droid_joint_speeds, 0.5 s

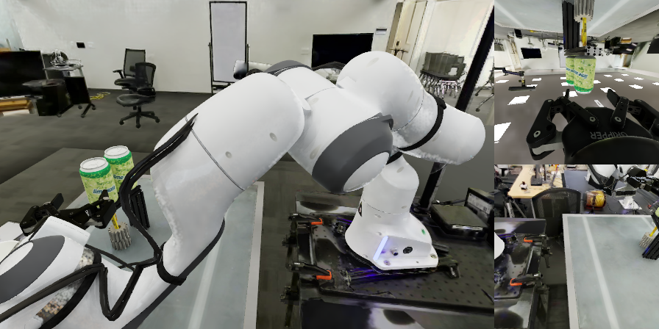R joints 49 63 -23 -67 -61 83 124, 685 145 235, 26 -97 1, 97 26 -1, 88. Camera 287 593 573, 9 -88 -47, -99 -11 1

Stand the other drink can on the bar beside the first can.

done
